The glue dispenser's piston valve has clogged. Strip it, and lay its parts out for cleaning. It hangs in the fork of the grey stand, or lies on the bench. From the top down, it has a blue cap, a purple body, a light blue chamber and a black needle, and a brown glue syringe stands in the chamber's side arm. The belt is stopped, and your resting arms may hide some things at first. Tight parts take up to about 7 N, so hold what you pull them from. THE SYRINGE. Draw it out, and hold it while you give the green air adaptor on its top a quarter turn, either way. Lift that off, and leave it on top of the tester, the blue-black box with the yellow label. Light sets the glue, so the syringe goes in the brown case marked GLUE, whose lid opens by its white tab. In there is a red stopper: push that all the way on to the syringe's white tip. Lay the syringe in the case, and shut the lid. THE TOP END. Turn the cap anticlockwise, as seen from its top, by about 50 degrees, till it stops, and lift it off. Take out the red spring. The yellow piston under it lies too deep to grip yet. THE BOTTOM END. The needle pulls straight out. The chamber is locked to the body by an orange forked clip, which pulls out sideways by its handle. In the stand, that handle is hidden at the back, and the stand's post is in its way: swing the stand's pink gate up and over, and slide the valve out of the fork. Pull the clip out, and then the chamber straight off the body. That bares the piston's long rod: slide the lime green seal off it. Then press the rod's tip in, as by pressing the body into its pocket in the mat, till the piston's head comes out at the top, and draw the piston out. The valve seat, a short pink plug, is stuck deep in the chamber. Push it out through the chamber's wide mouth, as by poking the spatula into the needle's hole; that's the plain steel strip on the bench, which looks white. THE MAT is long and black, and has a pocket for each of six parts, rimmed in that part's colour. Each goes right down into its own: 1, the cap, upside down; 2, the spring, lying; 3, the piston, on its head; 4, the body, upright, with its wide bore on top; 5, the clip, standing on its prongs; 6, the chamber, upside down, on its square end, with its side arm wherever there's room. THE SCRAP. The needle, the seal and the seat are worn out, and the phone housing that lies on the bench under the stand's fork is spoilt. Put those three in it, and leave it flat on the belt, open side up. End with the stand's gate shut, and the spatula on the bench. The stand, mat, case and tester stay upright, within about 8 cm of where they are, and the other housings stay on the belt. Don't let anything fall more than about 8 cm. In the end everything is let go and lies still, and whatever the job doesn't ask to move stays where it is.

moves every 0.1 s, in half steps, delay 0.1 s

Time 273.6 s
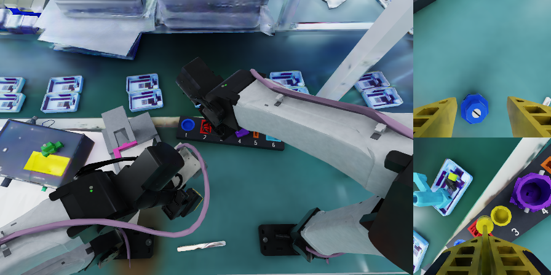C566 R510624319508589545561531427006 L491630272547586521567481429049

R529518484495506482495 L476516498511488519500
R529520484495506484495 L478518495511490517500
R529522484493506483495 L480516495509492515500
R529524484493506483495 L480512497509492515500
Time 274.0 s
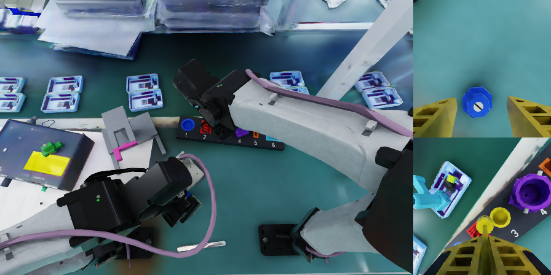C566 R511625320511589545561530426006 L489633270539589525569490429049

R527526484493504483495 L482510497509492513500
R527524484493504485495 L484510497509492513500
R527524484495504486495 L482512499507492513500
R527522484495504486495 L484508503505492510500
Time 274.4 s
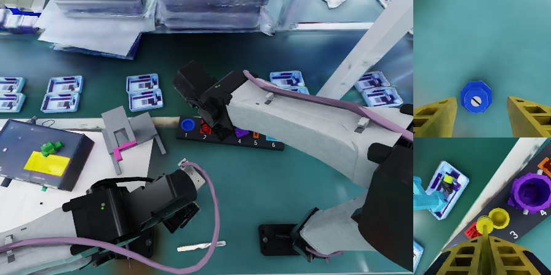C566 R511626320512589544561529426006 L488635268535589527569495428049

R527522484495504486495 L485504507506492506500
R527522482493504485495 L485504507504492506500
R527522482493504485495 L487502507504494504500
R527522482493504485495 L489502507504494504500
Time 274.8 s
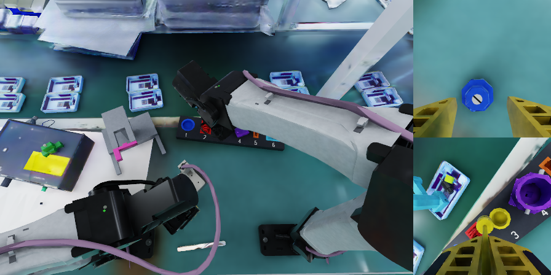C566 R511626320512589545561529426006 L488635268533590529570497429049

R527520482493502485495 L490502505504494504500
R523514484495502490495 L492502505502494504500
R515506491496502494495 L494502504
R506500496 L496500502
